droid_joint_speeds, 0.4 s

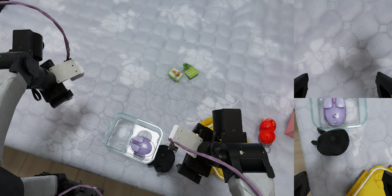R joints 16 72 57 -63 -22 -62, 212 -103 158, 9 41 -91, 98 -17 2, 90. L joints 20 85 72 -63 6 59, 295 317 168, 27 -1 -96, -62 -77 -16, 78. Camera 81 -24 806, 37 11 -92, 28 -96 0

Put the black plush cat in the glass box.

[0.13, 0.19, -0.16, 0.23, -0.03, -0.25, 0.00, 0.00, -0.01, -0.01, 0.01, 0.01, 0.00, 0.12]
